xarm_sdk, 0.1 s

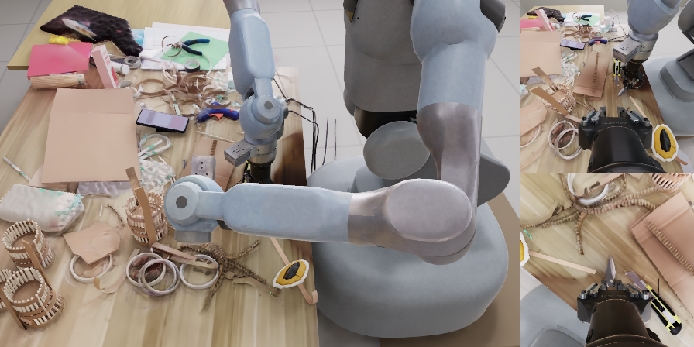R 297 49 14, 0 1 -100, 58 -82 -1, 18. L 400 191 161, -10 -61 -78, -99 16 0, 27. Camera 371 918 973, -6 -72 -69, -100 9 0
right.set_servo_cartesian([296.8, 48.7, 13.9, -179.6, -0.5, 35.1])
right.set_gripper_position(152)
left.set_servo_cartesian([399.7, 190.8, 161.3, -179.8, -38.5, -99.2])
left.set_gripper_position(225)

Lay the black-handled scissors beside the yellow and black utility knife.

right.set_servo_cartesian([292.9, 47.4, 22.8, -179.6, -0.2, 35.0])
right.set_gripper_position(0)
left.set_gripper_position(234)
